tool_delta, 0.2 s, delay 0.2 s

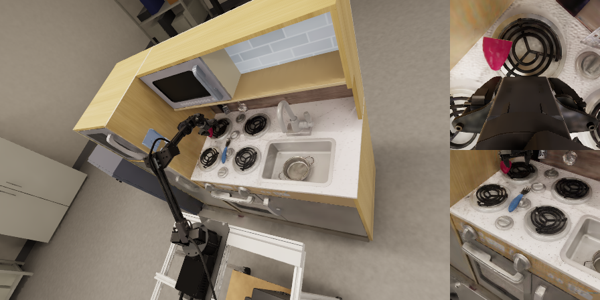R -469 640 673, -6 90 42, 94 -9 34, 50. Camera 791, -43 69 57, 85 53 0

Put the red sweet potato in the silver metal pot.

R520481514504500494501
